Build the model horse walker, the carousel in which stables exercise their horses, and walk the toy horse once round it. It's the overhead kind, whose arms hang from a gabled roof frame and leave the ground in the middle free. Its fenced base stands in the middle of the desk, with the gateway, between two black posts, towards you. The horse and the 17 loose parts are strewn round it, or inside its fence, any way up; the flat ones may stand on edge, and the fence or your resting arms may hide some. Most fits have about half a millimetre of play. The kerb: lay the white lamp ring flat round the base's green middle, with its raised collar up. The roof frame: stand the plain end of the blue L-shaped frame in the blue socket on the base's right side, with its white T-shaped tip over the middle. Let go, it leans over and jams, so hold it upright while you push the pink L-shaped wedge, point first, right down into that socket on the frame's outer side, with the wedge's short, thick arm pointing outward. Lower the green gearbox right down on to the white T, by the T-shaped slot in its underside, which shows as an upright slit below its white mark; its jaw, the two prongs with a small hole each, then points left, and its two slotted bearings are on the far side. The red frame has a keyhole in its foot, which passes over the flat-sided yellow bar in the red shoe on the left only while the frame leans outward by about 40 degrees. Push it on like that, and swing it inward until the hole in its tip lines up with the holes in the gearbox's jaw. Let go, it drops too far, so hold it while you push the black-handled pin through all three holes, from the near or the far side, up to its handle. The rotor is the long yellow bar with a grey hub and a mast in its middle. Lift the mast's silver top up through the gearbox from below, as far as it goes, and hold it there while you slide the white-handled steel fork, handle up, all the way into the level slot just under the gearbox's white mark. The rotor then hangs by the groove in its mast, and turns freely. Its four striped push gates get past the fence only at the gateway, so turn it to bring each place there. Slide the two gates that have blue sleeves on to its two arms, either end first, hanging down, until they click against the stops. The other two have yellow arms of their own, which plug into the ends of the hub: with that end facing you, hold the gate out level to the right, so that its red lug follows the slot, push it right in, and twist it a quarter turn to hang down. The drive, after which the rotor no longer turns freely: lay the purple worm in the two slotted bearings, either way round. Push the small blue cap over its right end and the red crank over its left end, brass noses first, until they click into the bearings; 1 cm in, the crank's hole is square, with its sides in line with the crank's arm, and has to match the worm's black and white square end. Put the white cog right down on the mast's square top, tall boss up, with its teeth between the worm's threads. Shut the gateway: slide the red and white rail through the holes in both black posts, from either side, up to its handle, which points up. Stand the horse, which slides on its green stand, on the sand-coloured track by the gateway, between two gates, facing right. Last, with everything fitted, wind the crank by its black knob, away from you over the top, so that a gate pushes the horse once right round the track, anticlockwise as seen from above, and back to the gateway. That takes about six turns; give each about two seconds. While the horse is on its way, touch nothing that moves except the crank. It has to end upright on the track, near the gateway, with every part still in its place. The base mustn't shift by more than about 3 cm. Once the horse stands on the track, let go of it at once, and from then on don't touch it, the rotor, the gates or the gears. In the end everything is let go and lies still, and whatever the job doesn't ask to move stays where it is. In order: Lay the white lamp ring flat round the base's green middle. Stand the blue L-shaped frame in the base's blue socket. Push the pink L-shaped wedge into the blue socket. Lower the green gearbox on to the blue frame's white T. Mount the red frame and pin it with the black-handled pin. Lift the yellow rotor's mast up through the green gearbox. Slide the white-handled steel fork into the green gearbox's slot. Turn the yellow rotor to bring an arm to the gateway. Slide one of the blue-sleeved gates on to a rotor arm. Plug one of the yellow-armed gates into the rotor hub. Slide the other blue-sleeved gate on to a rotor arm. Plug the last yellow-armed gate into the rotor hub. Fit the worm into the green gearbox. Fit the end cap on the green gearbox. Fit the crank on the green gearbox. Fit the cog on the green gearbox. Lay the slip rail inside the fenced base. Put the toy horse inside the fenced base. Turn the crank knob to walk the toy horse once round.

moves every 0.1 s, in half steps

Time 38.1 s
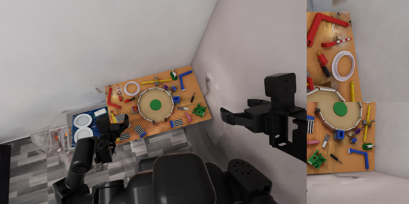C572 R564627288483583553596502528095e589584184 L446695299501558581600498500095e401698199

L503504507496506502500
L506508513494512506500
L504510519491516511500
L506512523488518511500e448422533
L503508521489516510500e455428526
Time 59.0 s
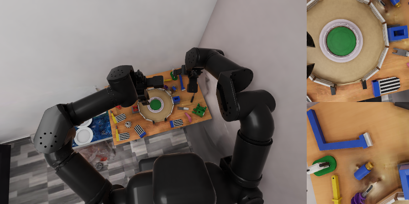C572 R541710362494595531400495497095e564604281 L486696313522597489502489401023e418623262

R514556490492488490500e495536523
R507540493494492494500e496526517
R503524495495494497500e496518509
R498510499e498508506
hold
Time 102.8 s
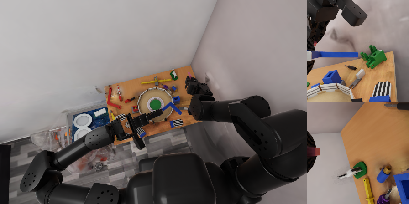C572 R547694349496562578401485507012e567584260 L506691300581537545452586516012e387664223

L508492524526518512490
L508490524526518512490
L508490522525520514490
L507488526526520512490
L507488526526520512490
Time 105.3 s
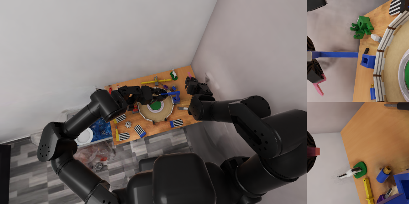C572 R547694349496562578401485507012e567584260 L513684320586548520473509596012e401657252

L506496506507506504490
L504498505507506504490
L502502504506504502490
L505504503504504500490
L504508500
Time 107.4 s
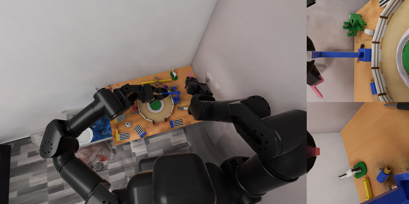C572 R547694349496562578401485507012e567584260 L514687322585550518479500598012e403657254

L501508498
L501508498
L499508497
L498506499
L498508499
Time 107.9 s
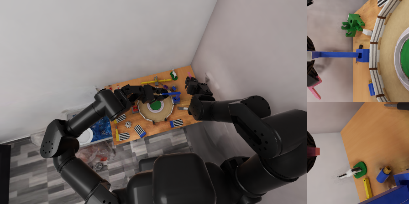C572 R547694349496562578401485507012e567584260 L515688322585550518480500598012e403657254

L497508501
L497510501
L497508501
L497508501
L496506500
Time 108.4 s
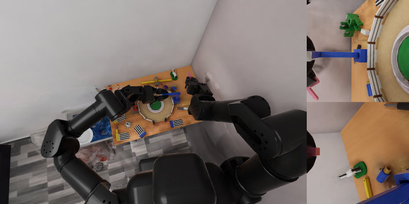C572 R547694349496562578401485507012e567584260 L515690322585550518480500598012e403658254

L496508500
L496510500
L498510499
L498508499
L498508499
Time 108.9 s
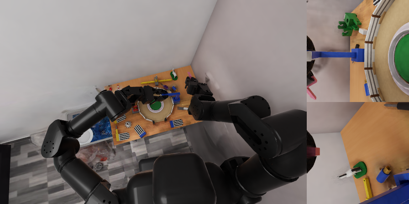C572 R547694349496562578401485507012e567584260 L514692322585550518479500598012e403659254

L497508498
L497508498
L497510498
L498510499
L498508499
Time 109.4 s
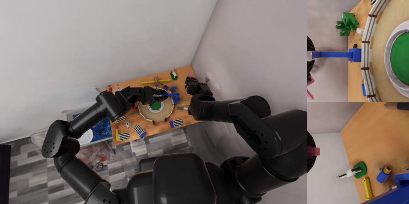C572 R547694349496562578401485507012e567584260 L514693322585550518479500598012e402659253

L498508499
L497508498
L497510498
L497510498
L498508499
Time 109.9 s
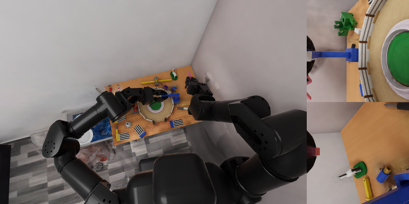C572 R547694349496562578401485507012e567584260 L514695322585550518479500598012e402660253

L498508499
L498508499
L497508498
L497510498
L497510498
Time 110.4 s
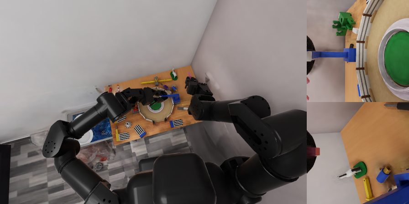C572 R547694349496562578401485507012e567584260 L514696322585550518479500598012e402661253

L497510498
L497508498
L498506499
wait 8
L500500500
hold
hold
hold
L498502499
L496502500
L494502498
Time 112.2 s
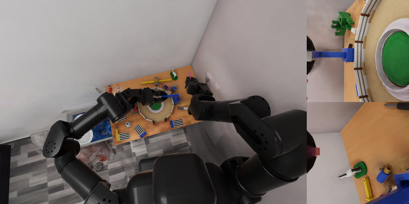C572 R547694349496562578401485507012e567584260 L514697322585550518479500598012e402661252

L496502500
hold
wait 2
R495498504502498501490e502500501
R480492513503490502490e501502503
R458486525505482503490e500504507
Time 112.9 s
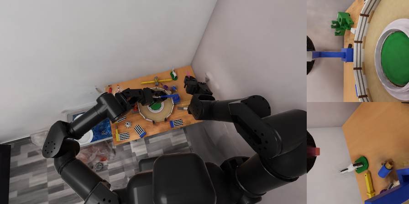C572 R544692351491561579401484501012e568584260 L513697322585550518479500598012e402661252

R441478536509474504490e499508513
R422472540512466503490e496510517
R412468541513460501490e497512519
R401464539516454501490e496514521
R398464532517450499490e495516523
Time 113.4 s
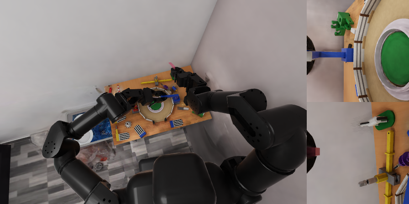C572 R523684359464552578407484468012e567586264 L513697322585550518479500598012e402661252

R400468521515446495490e496518524
R404472512514444493490e496518524
R413476506515444491490e495520526
R427486496516444486490e495522526
R441498488515444481490e495522526
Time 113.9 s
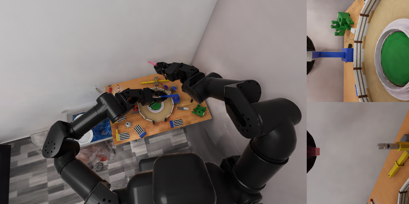C572 R496678359429547552441500419012e566591270 L513697322585550518479500598012e402661252

R458510485512446477490e495524526
R474518485511448476490e495524526
R490524486510452473490e495524523
R507530490510458470490e496522521
R518532495510462470490e497522519
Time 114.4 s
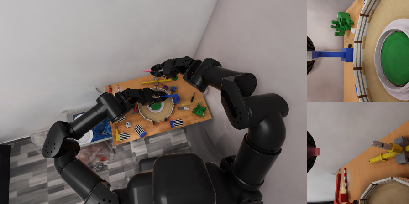C572 R492683354424561525482517403012e565596275 L513697322585550518479500598012e402661252

R526532500508466472490e495522518
R531532503506472473490e496520517
R533528505504478476490e496516514
R527522506503484481490e498512511
R525518506503488485490e497510508
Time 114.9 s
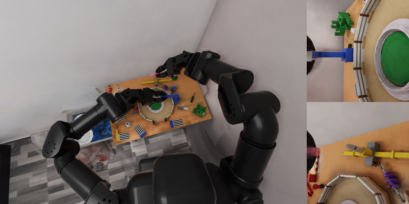C572 R500690354436576511511523403012e565601279 L513697322585550518479500598012e402661252

R512510503503494492490e500506504
R505504503e499502502
hold
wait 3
R508508491496500495490e499498497
R532522468492500483490e500486488
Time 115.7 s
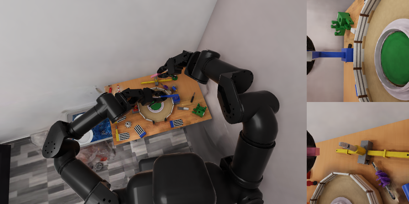C572 R504693353442581509515521403012e565600278 L513697322585550518479500598012e402661252

R561536442490498467490e502470475
R587538421488498456490e504460464
R605532411487500451490e505456458
R614520412490500449490e506456454
R610508426493498452490e505462456
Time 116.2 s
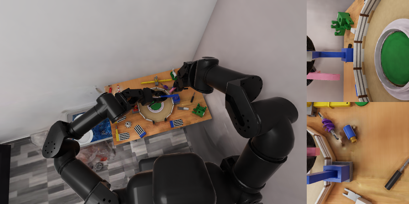C572 R527701335477597500520505402012e565592270 L513697322585550518479500598012e402661252

R589498443496498462490e504470464
R556496465501500477490e504480476
R520498480498500492490e502492489
R503500495
hold
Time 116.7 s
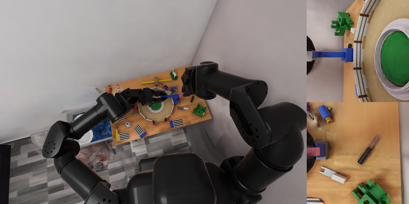C572 R540700327495600498521500402012e566588265 L513697322585550518479500598012e402661252

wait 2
R497504501e497502501
R494512498e494504506
R492514497e492504505
R494508498e495502504
R498504499
hold
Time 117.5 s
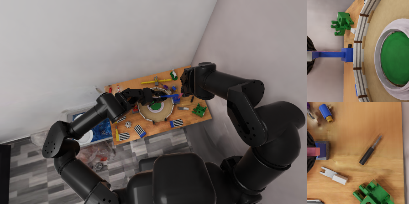C572 R539702327495600498521499402012e565588266 L513697322585550518479500598012e402661252

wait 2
R496506500501500498490e498502503
R489512498500498496490e501508510
R488512497499498494490e503510514
R491506499e502506508
R496502500
